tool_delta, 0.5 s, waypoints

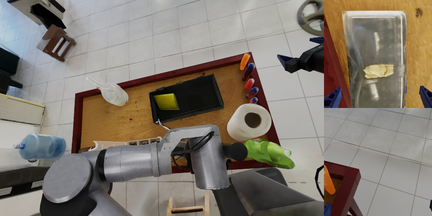R 292 539 324, -31 57 76, 92 -1 38, 103. L -61 626 5, -24 97 4, 12 -2 99, 82. Camera 703, -28 92 27, 96 29 0

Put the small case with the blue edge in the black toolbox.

L501496552501500500501
